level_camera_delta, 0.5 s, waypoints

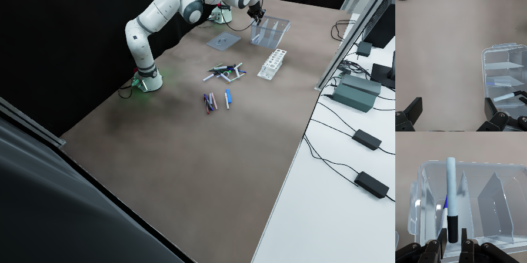R 419 675 1441, 44 86 27, 77 -20 -61, 24. L 670 384 1560, 3 100 6, -61 7 -79, 88. Camera 862, -5 83 55, 100 6 0

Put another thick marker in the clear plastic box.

R398478393496505511511
